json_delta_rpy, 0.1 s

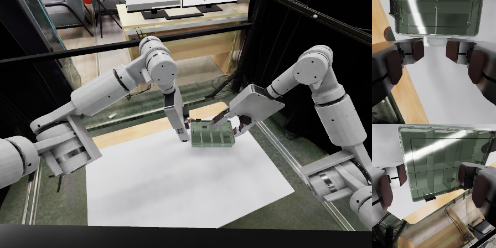R 563 -168 84, 13 41 -90, 0 91 42, 101. L 558 -5 64, 10 -22 -97, -99 -4 -9, 40. Base. Head 0 50. Camera 60 -1 737, 64 0 -77, 1 -100 1

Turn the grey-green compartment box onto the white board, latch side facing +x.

{"right": {"position": {"x": 4.8, "y": -2.8, "z": 1.2}, "rotation": {"roll": -0.2, "pitch": -0.3, "yaw": 1.9}}, "left": {"position": {"x": 0.2, "y": -3.2, "z": -0.7}, "rotation": {"roll": -0.2, "pitch": 0.1, "yaw": 2.0}}}
